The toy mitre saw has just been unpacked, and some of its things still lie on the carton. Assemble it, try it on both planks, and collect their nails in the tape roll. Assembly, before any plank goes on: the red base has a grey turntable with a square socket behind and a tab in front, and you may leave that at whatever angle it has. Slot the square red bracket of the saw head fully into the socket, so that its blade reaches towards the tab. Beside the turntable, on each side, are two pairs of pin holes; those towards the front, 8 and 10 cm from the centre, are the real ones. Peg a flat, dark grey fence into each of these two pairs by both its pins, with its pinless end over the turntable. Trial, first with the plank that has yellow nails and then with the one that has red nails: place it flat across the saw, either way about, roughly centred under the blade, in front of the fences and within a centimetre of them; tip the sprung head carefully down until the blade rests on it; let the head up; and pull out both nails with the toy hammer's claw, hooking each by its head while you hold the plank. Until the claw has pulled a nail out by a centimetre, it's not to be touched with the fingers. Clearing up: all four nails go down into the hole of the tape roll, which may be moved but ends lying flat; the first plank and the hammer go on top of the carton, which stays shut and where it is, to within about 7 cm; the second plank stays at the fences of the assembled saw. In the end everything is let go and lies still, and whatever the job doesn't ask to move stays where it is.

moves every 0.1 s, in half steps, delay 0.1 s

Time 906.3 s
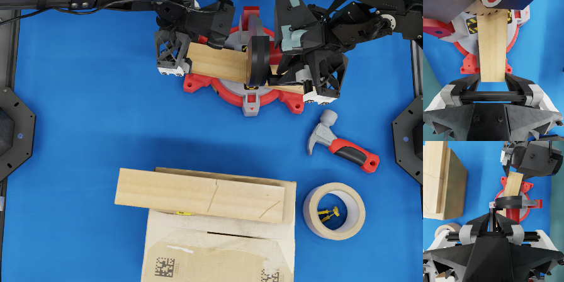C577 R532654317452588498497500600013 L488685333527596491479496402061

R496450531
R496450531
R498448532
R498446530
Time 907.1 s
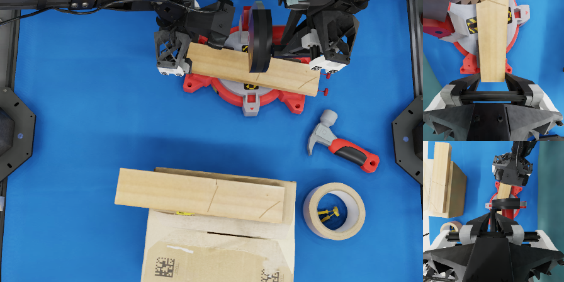C577 R532639324453588499498500600013 L488685333527596491479496402061

R529446462507510505500
R538466445508512504500
R538486442507510502500
R542508447507512502540
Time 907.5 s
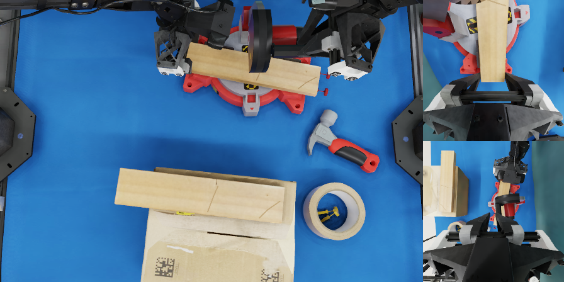C577 R538633316451587505506497600013 L488685333527596491479496402061

R547522450507514502540
R549528449507514502528
R547538456505512503509
R544548463504512502500
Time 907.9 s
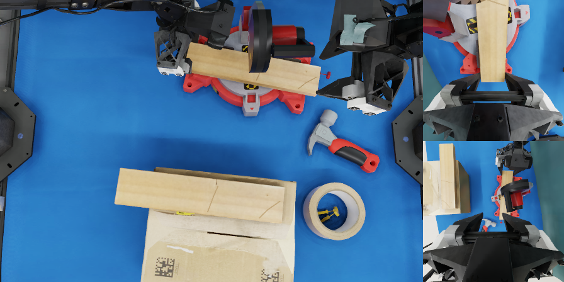C577 R546638307451586512516495599053 L488685333527596491479496402061

R544556468503514500500
R543558471503514500500
R543562474504512502500
R543566477504512502500
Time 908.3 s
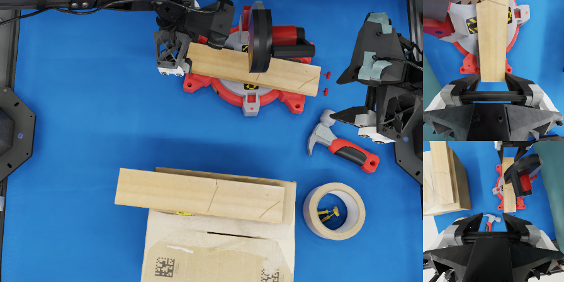C577 R555648302452586517526496596053 L488685333527596491479496402061

R526542487506506501500
R526542487504504499500
R530552487503508500500
R538564480501510502500
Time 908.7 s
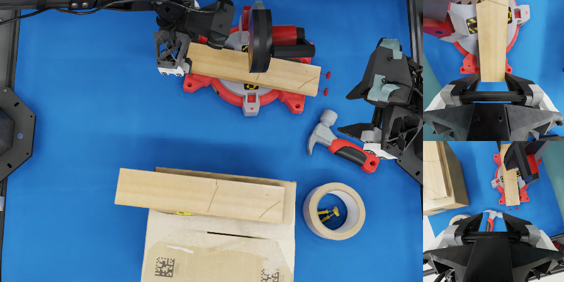C577 R561657299453586521533496594053 L488685333527596491479496402061

R526544487
R526544487503502500500
R531556488503506500500
R538568480503508500500
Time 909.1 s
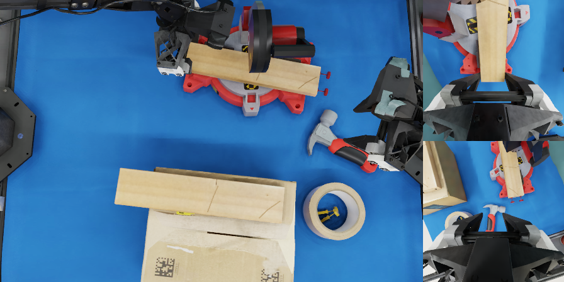C577 R567666296453585522539497592053 L488685333527596491479496402060

R523544487
R521542488504500499500
R524546491502504499500
R526550487502502499500
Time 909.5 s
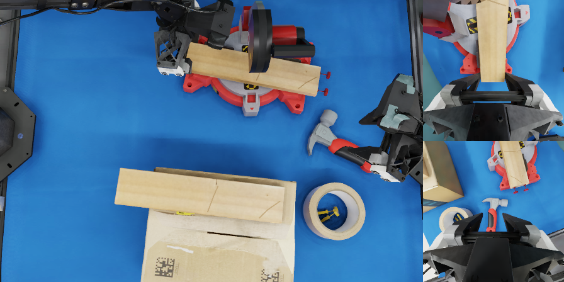C577 R572675293453585523543499590053 L488685333527596491479496402060

R520544490503500498500
R515534493503500498500
R509530498
R504528502
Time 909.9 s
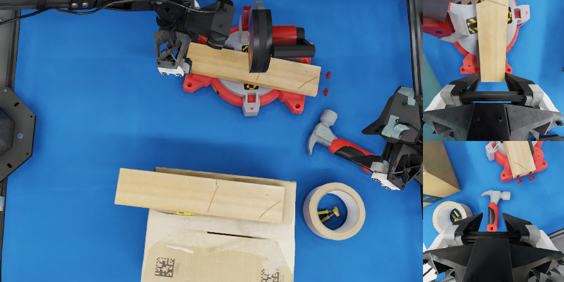C577 R575681291454586523545500589053 L488685333527596491479496402060

R501524504
R501522504
R499520506504500499500
R499522506
